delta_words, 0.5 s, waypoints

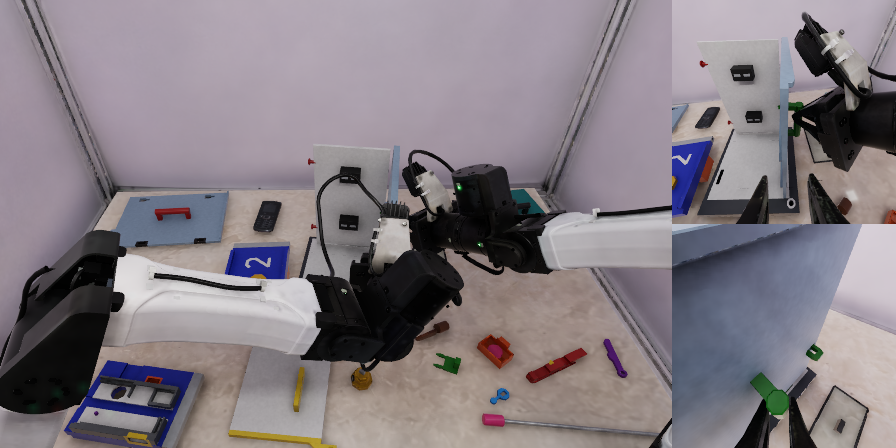R 124 494 581, -54 48 70, 80 1 61, 14. L 80 453 460, 12 26 96, 99 0 -12, 30. Camera 664, 0 65 76, 100 0 0

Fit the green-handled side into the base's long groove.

R left 3 up 1 tipright 2 close 14 L right 0 close 1
